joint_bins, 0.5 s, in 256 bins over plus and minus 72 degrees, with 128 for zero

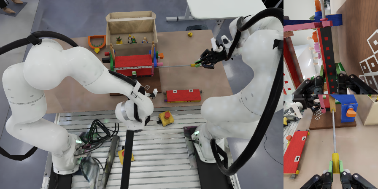R joints -31 -1 7 -144 50 106 -143, 393 -392 87, 0 79 -61, 100 0 0, 18. L joints -24 29 -53 -143 114 78 -61, 345 -5 82, 100 0 -9, -9 2 -100, 26. Camera -193 -21 939, 43 -2 -90, -7 -100 -1

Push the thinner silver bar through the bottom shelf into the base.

130 127 129 126 130 130 129 0 128 128 128 128 128 128 128 0
